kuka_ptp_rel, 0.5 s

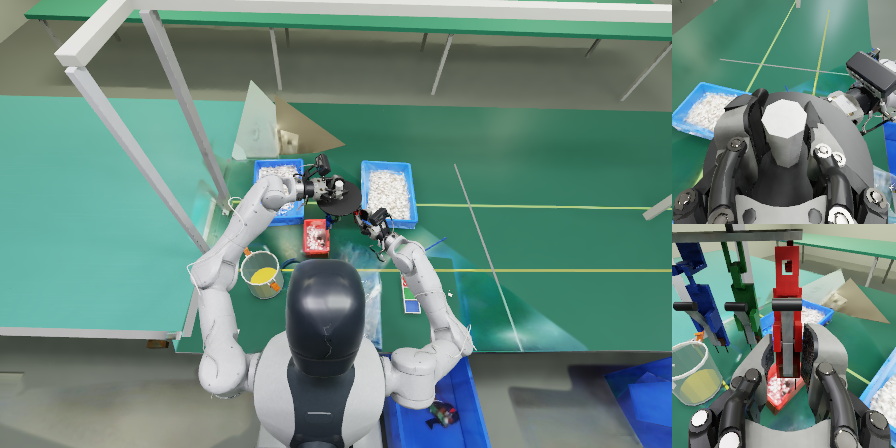R joints -47 -46 64 -104 -29 -14 23, 559 -120 457, 69 72 3, 72 -70 0, 24. L joints -6 -67 -30 -64 -1 -34 -40, 574 -56 593, 26 -94 -21, -96 -27 0, 27. Camera -108 -20 1408, 55 -1 -84, 2 -100 2

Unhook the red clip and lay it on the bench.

R: PTP_REL {A1 -7.48, A2 6.20, A3 3.02, A4 -4.02, A5 1.52, A6 -1.33, A7 -2.46}
R: GRIP(0.0)
L: GRIP(0.0)
